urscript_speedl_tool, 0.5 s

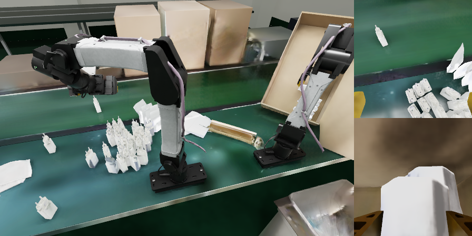R 622 454 754, 4 99 10, 80 3 -60, 54. L -284 350 575, -4 68 73, 100 -1 7, 94. Camera 613, 0 65 76, 100 0 0

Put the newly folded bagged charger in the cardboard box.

speedl(in_tool([0.005, 0.006, 0.025, 0.00, 0.02, 0.01]), a=5) # right
rq_move(219) # right
speedl(in_tool([0.000, 0.000, 0.000, 0.00, 0.00, 0.00]), a=5) # left
rq_move(0) # left
